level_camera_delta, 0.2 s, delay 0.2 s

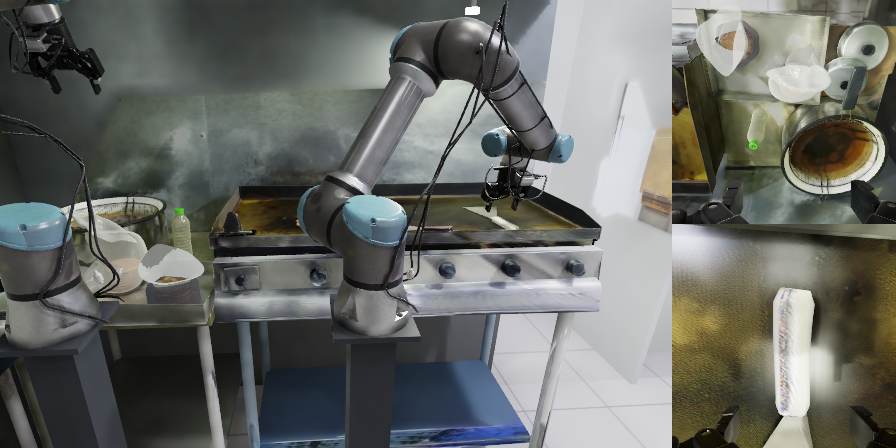R 547 417 1250, -2 97 24, -99 1 -13, 87. L -627 37 1016, -5 88 47, -100 -1 -8, 87. Camera 465, 0 35 94, 100 0 0

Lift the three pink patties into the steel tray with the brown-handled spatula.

R500492500500500500501
